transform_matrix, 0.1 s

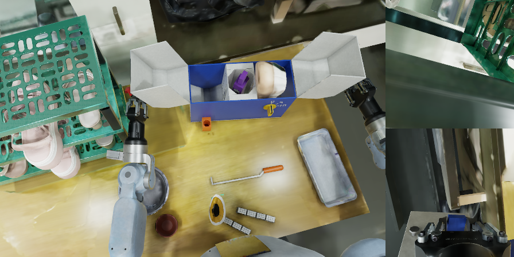R 491 -495 238, 99 7 -14, -15 15 -98, 36. L 616 125 224, 94 -28 21, -12 30 95, 34. Camera 170 71 1178, 26 -7 -96, -26 -97 0
right matrix: 0.045 -0.151 0.988 0.491 -0.986 0.150 0.068 -0.495 -0.159 -0.977 -0.142 0.238; gripper: 0.036
left matrix: 0.327 -0.119 0.938 0.616 0.913 0.297 -0.280 0.125 -0.245 0.947 0.206 0.224; gripper: 0.034

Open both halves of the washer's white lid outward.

right matrix: 0.036 -0.159 0.987 0.490 -0.981 0.184 0.065 -0.495 -0.192 -0.970 -0.149 0.226; gripper: 0.024
left matrix: 0.326 -0.119 0.938 0.616 0.913 0.296 -0.280 0.125 -0.244 0.948 0.205 0.224; gripper: 0.027
